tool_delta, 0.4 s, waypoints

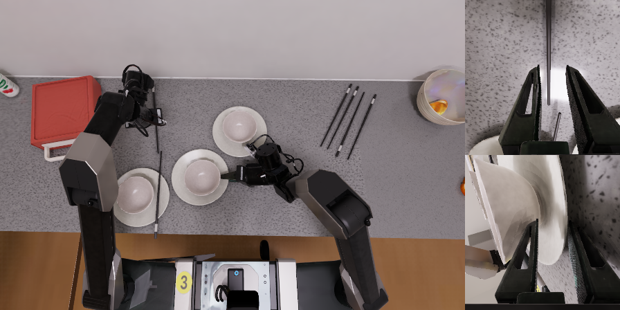R -16 819 166, -88 48 4, 48 88 -3, 25. L -254 760 333, -4 96 27, 99 0 14, 26. Camera 843, 0 96 28, 100 -1 0

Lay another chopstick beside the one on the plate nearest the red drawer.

R500499504500500500499 L493499566501499499501
